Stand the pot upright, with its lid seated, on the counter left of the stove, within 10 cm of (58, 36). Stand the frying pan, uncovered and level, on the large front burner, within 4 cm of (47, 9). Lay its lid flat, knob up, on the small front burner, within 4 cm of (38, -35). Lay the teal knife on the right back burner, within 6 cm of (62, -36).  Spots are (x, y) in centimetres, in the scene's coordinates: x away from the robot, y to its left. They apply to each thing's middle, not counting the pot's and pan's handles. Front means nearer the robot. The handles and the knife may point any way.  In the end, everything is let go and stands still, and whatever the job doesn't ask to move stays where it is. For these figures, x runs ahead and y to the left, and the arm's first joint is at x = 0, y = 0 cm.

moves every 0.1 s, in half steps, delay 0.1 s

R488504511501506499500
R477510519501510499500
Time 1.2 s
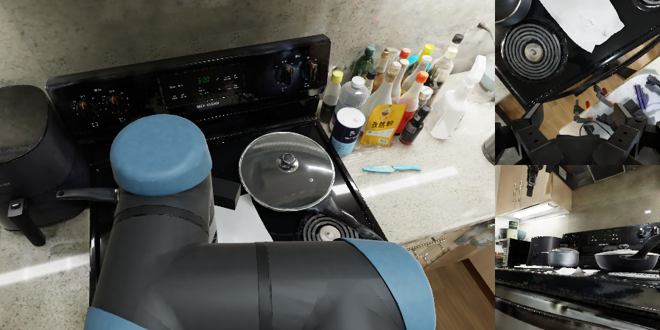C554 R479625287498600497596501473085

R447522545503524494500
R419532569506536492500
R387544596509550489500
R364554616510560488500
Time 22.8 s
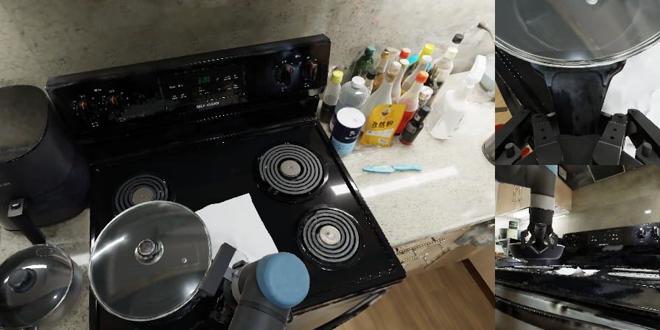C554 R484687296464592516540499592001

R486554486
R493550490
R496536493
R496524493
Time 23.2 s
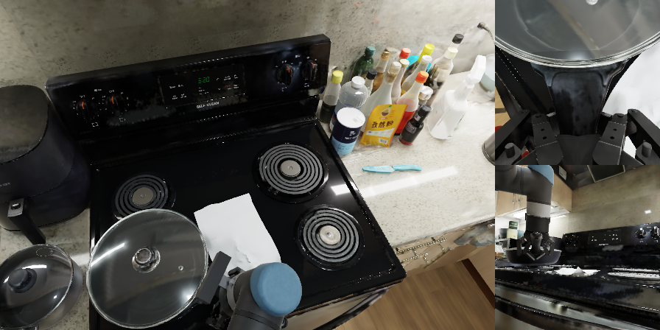C554 R483692295464592516539499592001

R497516494499500499540
R497510494499500499540
R497508494497500500540
R497506494497500500540
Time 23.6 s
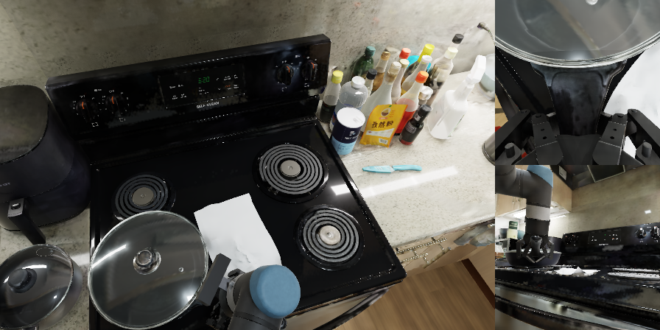C554 R483694295464592516539499592013

R499506493497500500540
R499504493497500500540
R500504494497500500530
R500504494499500499529
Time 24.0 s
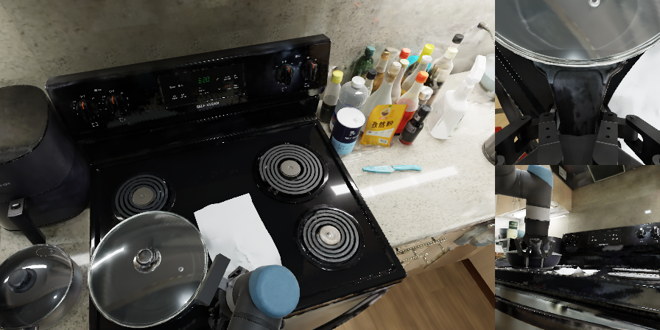C554 R483694295464592516539500592052

R500502497500500500518
R500502497500500500505
hold
hold
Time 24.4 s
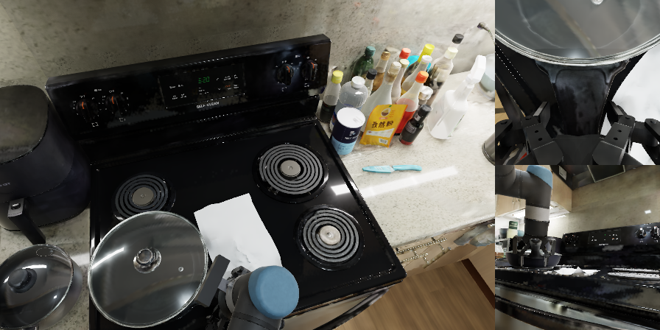C554 R482695294464592515539500592070

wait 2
R501484501
R501470501
R501436501
R500404503
R488382508499500496500
R477368514497500494500
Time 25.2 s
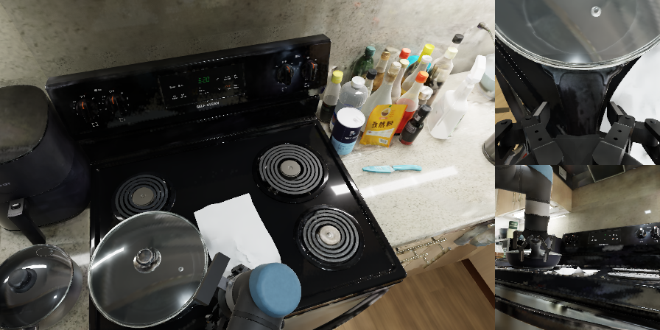C554 R483689294464592515539500592070

R449376524495500486500
R424388536492500480500
R390400550488500470500
R361410563487500463500
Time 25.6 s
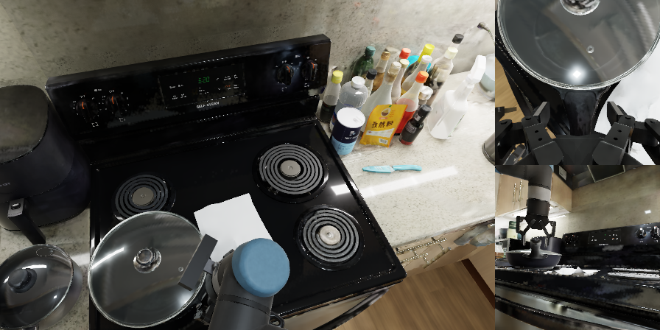C554 R476673297469594512539501592070

R344416571484500457500
R333422577483500456500
R341430571485500459500
R354438565487500463500
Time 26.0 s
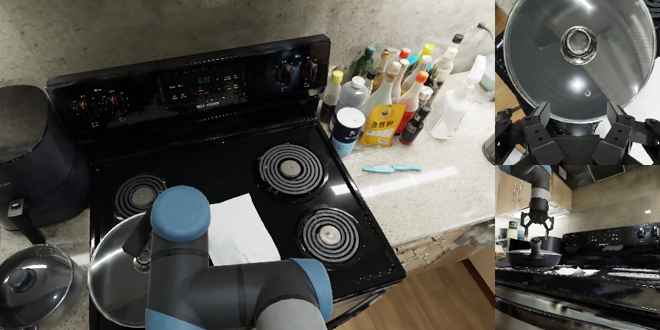C554 R461665305484599506539501592070

R384452550489500471500
R411462538492500477500
R441476526495500486500
R464484515497500491500
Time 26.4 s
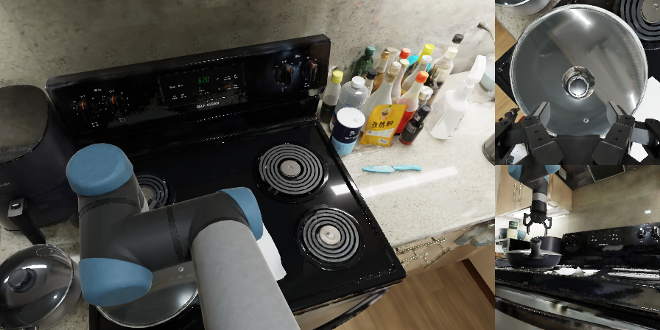C554 R446659311497600501539500592070

R480490508
R490494504
R494496503
R497496503
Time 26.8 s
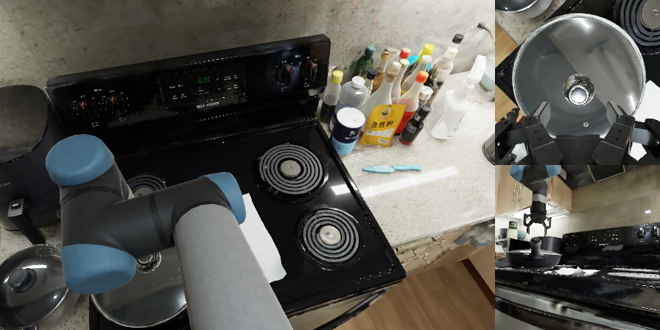C554 R443657312499600500539500592070

R497496503
hold
hold
hold
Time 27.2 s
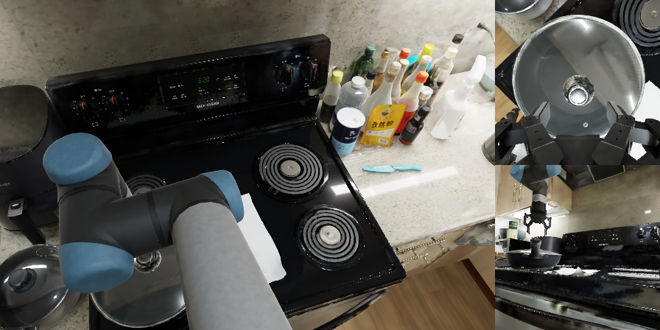C554 R443657313500600500539500592070

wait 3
R501514499
R501526499
R503552500500500500492
R503574500500500500492
R504578499500500500488
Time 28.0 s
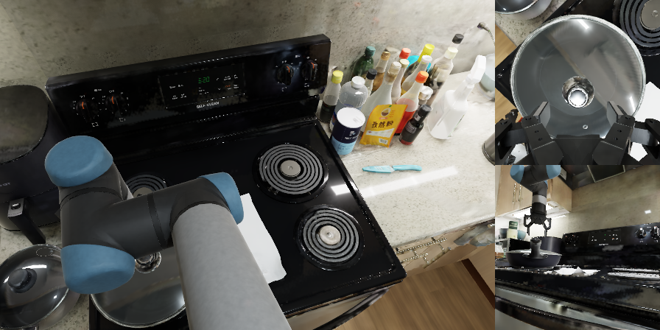C554 R443659313500600500539500592070

R503578497500500500488
R503566497499500499495
R503556497
R503538497
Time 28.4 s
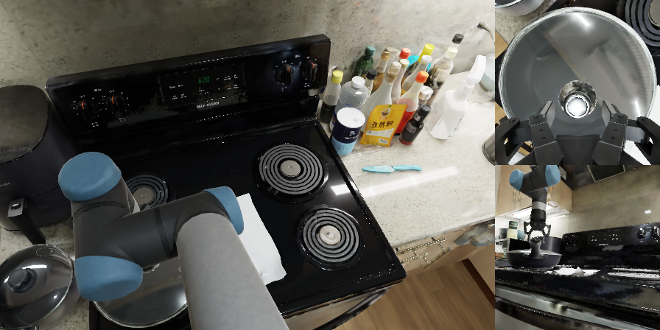C554 R443669313500600500539500592058

R503526497
R502516496500500500460
R500510497500500500460
R500506497500500500460
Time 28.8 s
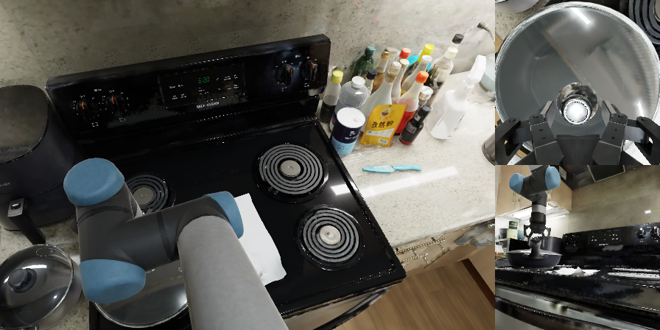C554 R443671313500600500539500592058

R500504497
R500504497500500500460
R501504499500500500463
R503490497500500500463
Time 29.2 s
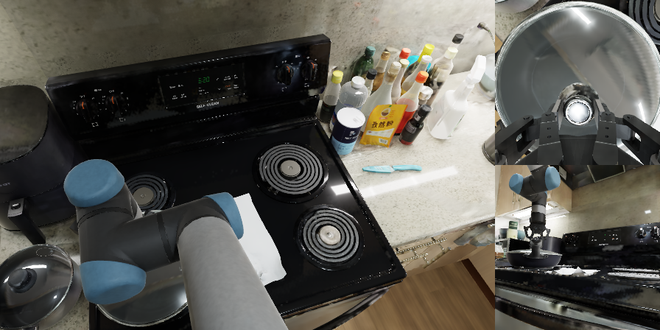C554 R443672313500600501539500592037

R502478496500500500463
R502452496
R501426499
R500422500
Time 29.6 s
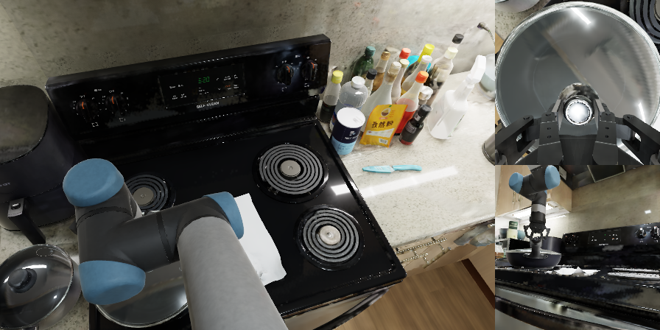C554 R443670312500600500539500592037

R500424503
R500442503
R498460504
R498474504
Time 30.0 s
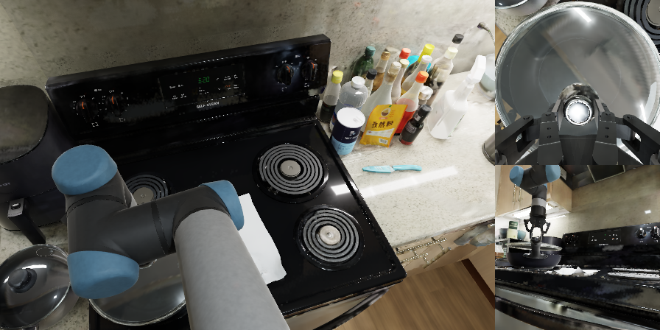C554 R443662312500600500539500592037

R498482504
R498486504
R498488504
R498490504
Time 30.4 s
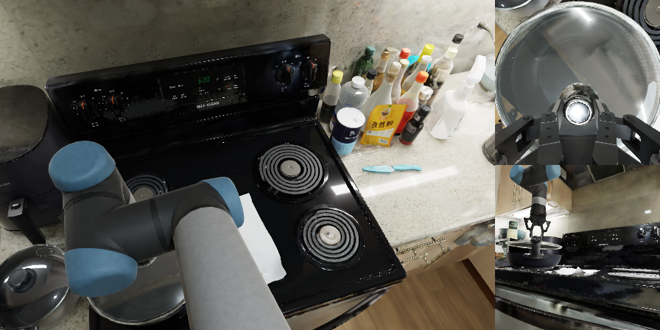C554 R443661312500600500539500592037

R500492503
R500496503
hold
hold
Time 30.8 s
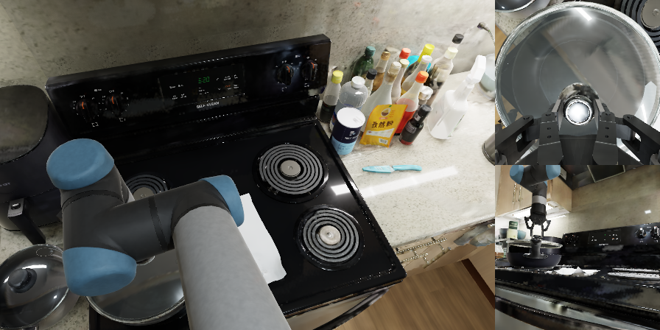C554 R443659313500600501539499592037

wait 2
R513500502
R527498505
R559492513
R589486518
R630482526
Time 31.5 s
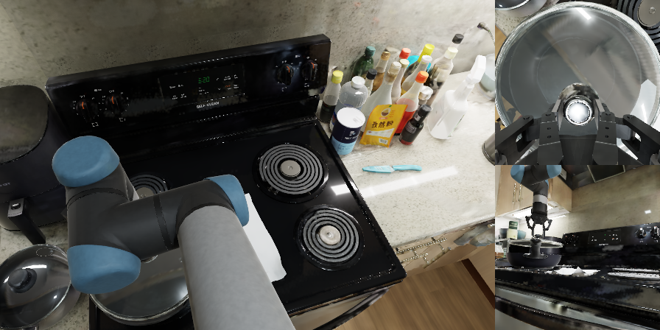C554 R446659314500600501539499592037

R662478531
R689480535
R703484539
R711490539
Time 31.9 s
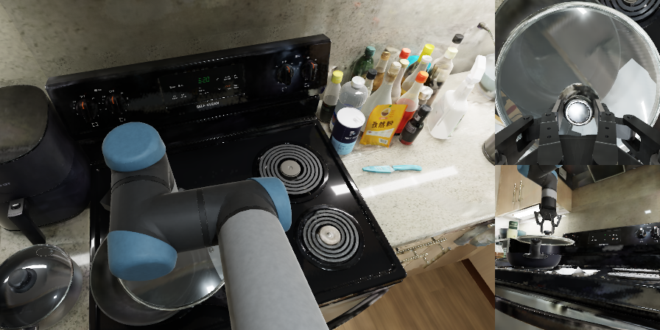C554 R464656318500600501539499592037

R716494540
R717500539
R718504540
R718506540
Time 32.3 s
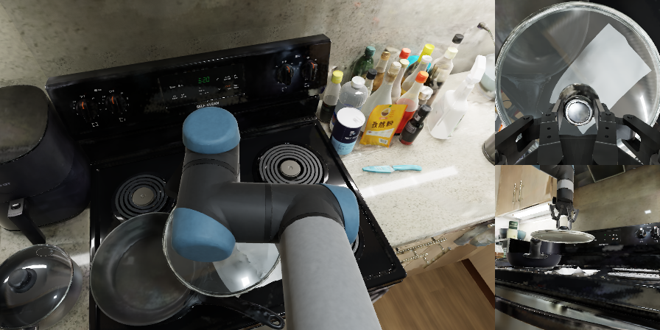C554 R493654325500600501539499592037

R718506540
R718506543
R720506545
R713508543
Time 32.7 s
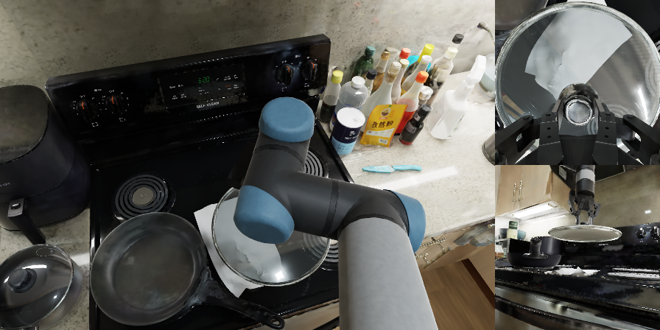C554 R519655330500600501539499592037

R704512543
R680526538
R659540533
R625558527
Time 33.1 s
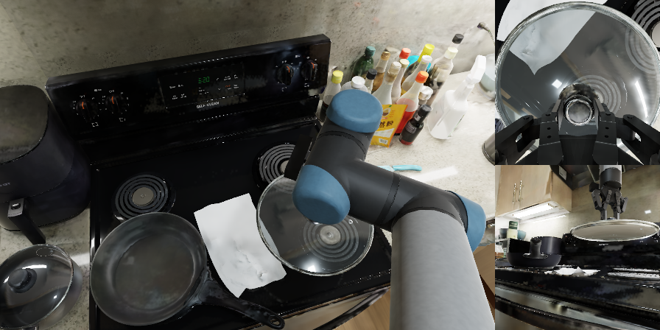C554 R540656334500600501539499592037

R597572521
R568590516
R546606511
R527618505
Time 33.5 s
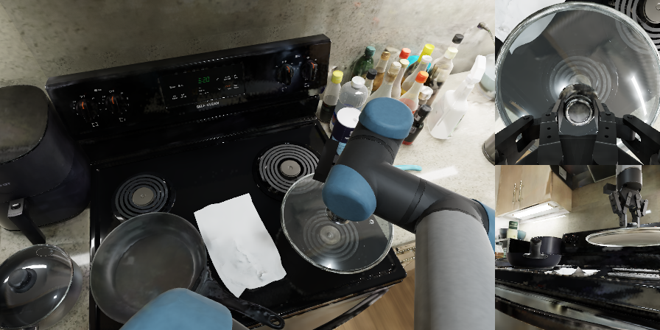C554 R553663337500600501539499592037

R514624500
R506612497
R500596497
R497576497
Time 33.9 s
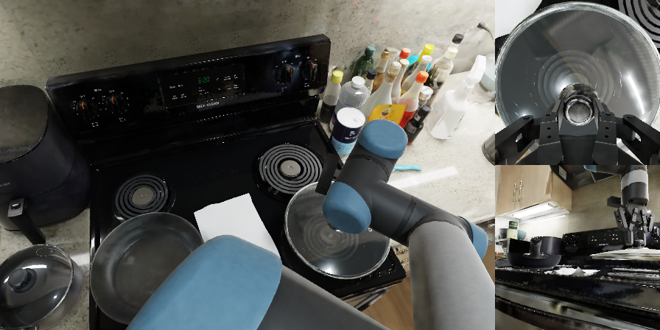C554 R556677338500600501539499592037

R497562497
R497544497
R496530496
R496520496499500501526
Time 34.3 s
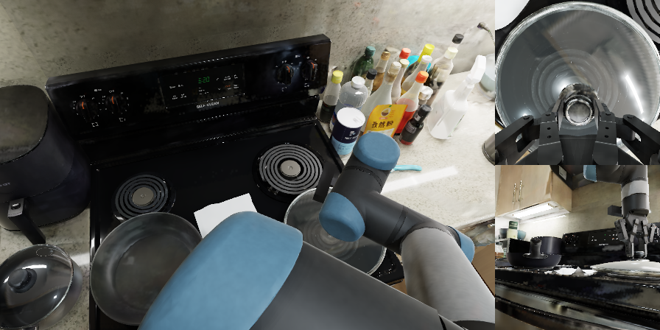C554 R556684338500600501539499592037

R496512496499500501526
R496510496499500501526
R496508496499500501526
R496508496499500501521
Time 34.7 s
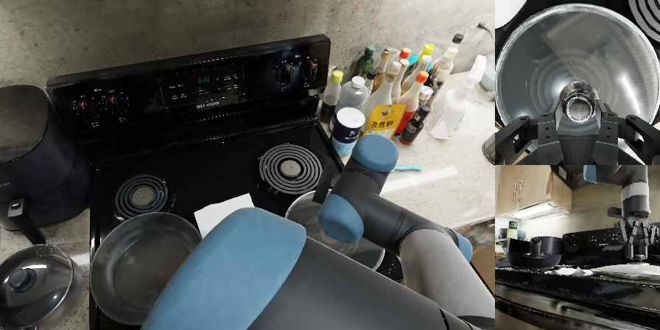C554 R556685338500600501539499592056

R497506497499500501507
R497504497
hold
hold
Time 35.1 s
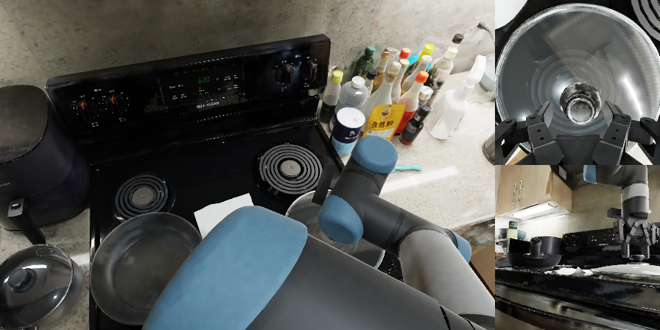C554 R556686338500600500539500592063

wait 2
R500484500
R501470501
R504442504
R508418509
R522418520501496499500
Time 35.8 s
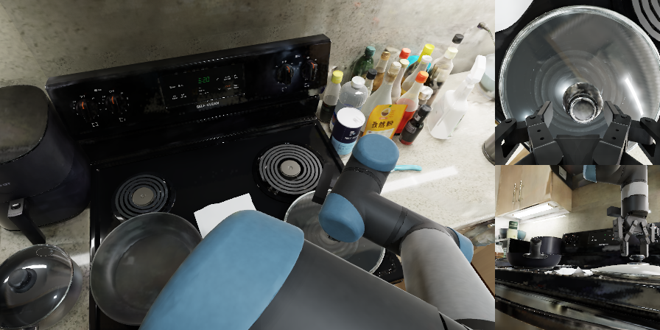C554 R555683337499600500539501592063

R537424533501494499500
R562448557501488499500
R586470578501484499500
R614492602501478499500
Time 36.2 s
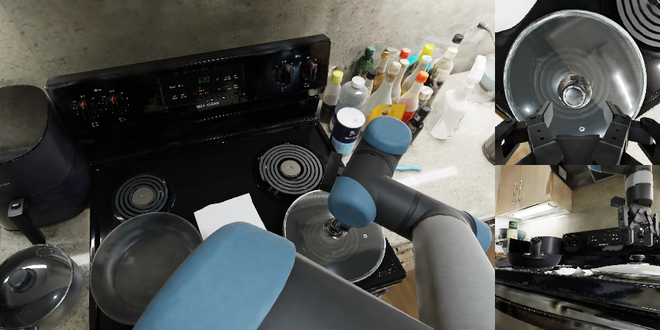C554 R559675341499600500537501593063

R636508622501474499500
R651516635501472499494
R661522642501470499494
R664524645501470499492
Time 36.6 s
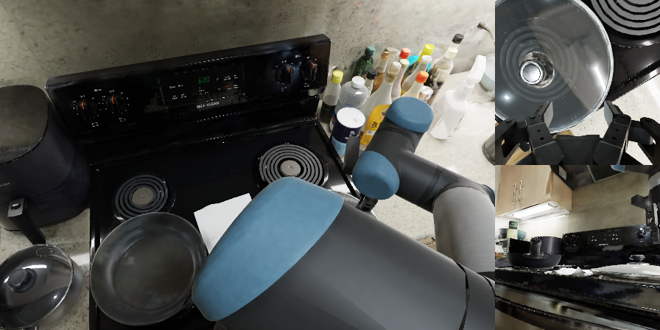C554 R576676356499600500526500597063

R666526648500470500490
R666526648500470500495
R666526648500470500500
R664526645501470499500
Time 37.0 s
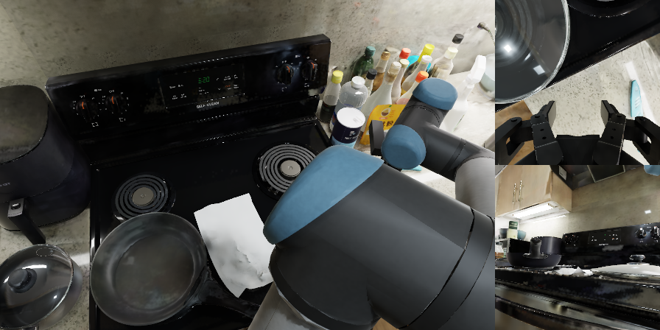C554 R595679374499600500514501599053

R662526644501470499500
R647524628501472499500
R632522615501476499500
R604516589500482500500
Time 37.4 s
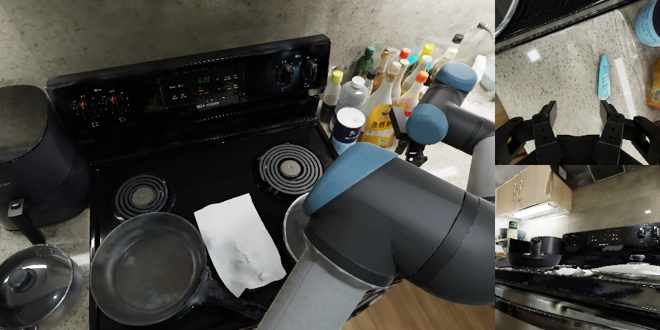C554 R612682389499600500503500600053

R579512568500486500500
R553506544500490500500
R532502528501494499500
R518500516
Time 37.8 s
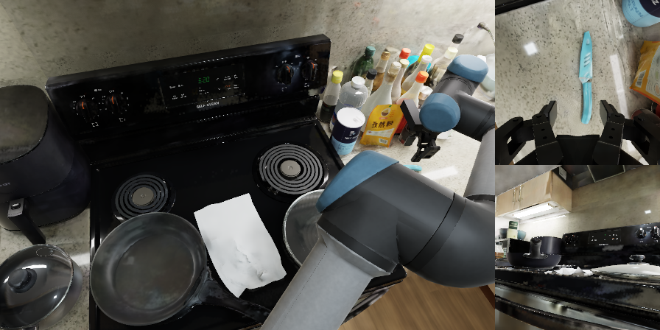C554 R622684398499600500496500600053

R511498509
R507498504
R506498503
R504498502
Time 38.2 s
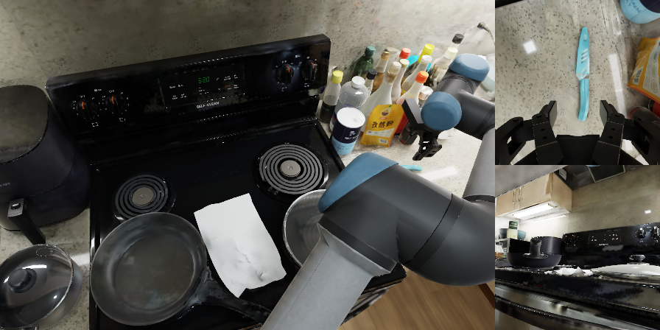C554 R623684399500600500495500600053

R504498502
hold
hold
hold
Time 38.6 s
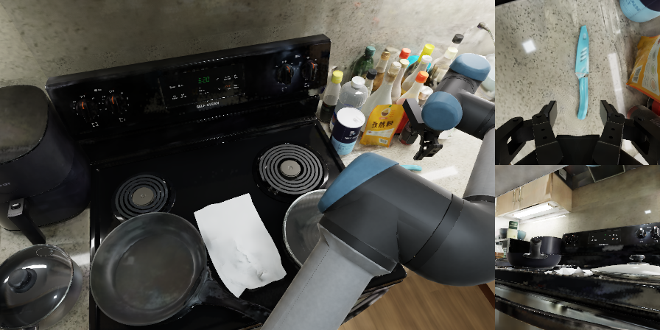C554 R624684399500600500495500600053

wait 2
R497512503
R497524508
R497556514499500501495
R494584520499500501495
R495606518500500500489
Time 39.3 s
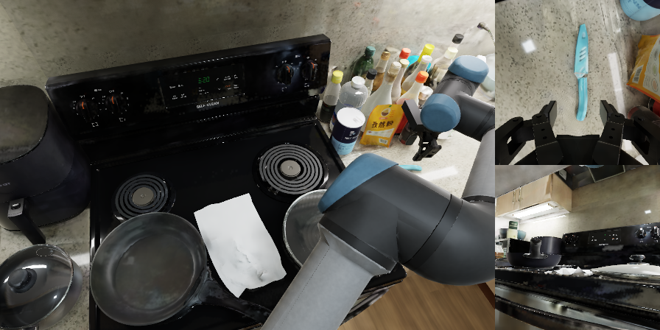C554 R624688400500600500495500600053

R494618514500500500489
R496608510500500500492
R494596506500500500492
R494578503
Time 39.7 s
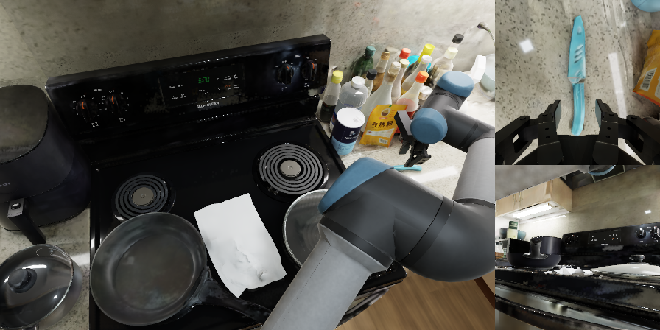C554 R624701402500600500495500600042

R494564500
R494544500
R493530498
R493518498
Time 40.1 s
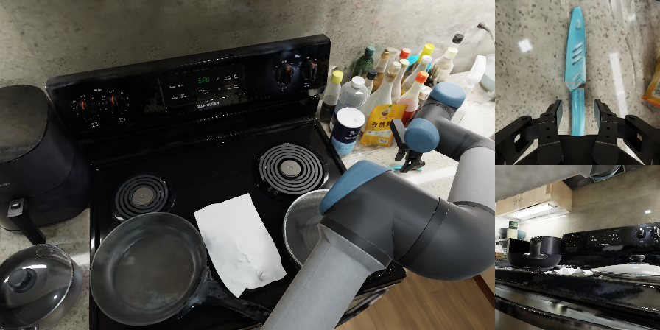C554 R624707402500600501495499600040

R493512498
R493508498499500501460
R493506498499500501460
R494506500499500501460
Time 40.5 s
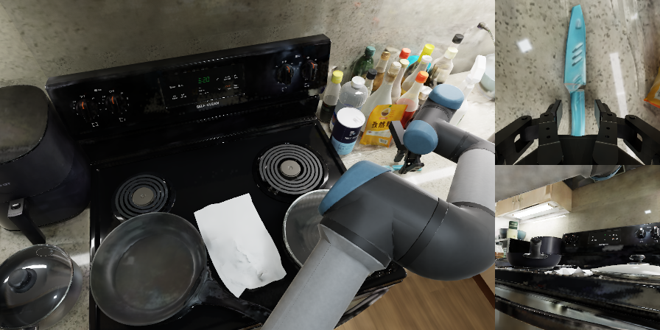C554 R624708402500600501495499600040

R496504498
R497502500500500500473
R499502499500500500483
R499490499500500500482
